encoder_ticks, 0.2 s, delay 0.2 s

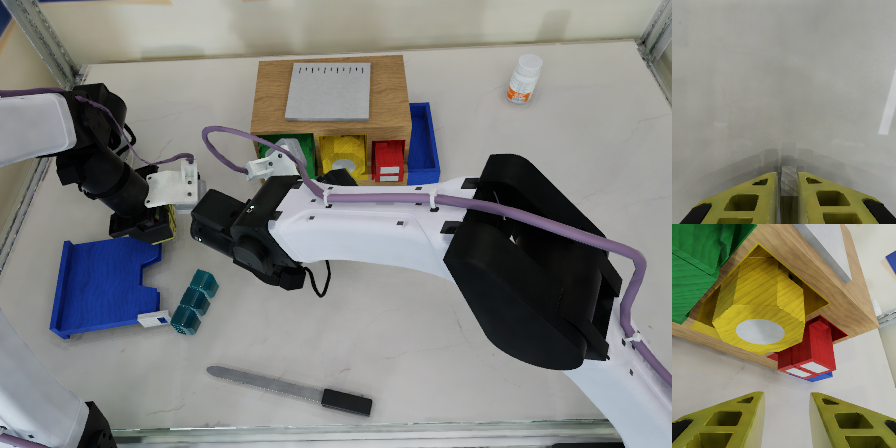R joints 62 135 106 -55 68 34, 356 31 100, 83 -40 -38, -1 -70 71, 21. L joints 5 108 69 -50 14 87, 339 295 30, 4 -22 -97, -99 -16 -1, 8. Camera -41 14 619, 54 4 -84, -1 -100 -5
2756,3588,3249,1424,2817,2434,21,2104,3273,2835,1480,2202,3034,8

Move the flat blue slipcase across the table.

2756,3588,3249,1424,2817,2434,20,2121,3215,2908,1346,2201,3059,0
